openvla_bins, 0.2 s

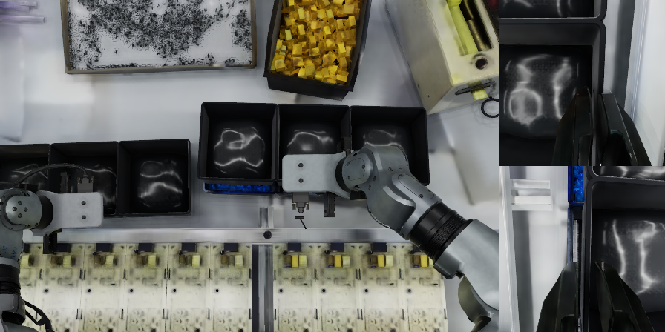R 97 24 798, -37 12 92, 3 -99 14, 11. L -257 79 848, 39 12 91, 3 99 -15, 3. Camera 886, -1 -25 -97

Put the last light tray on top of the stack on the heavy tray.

128 127 127 128 129 129 72 128 126 123 129 128 128 0
